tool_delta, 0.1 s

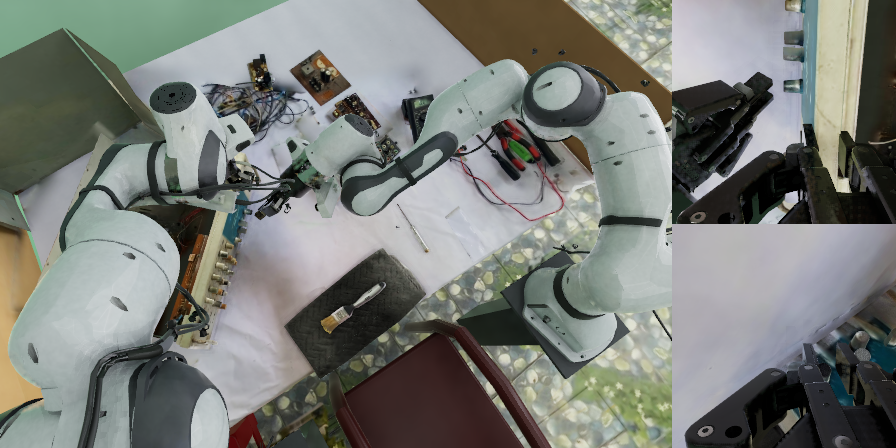R -186 930 326, -69 63 -35, -15 -60 -79, 21. L -239 832 349, 0 100 -1, -98 0 19, 18. Camera 972, 0 95 30, 100 0 0

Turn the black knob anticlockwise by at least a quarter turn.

R499503502501500501501 L499498502500500500482
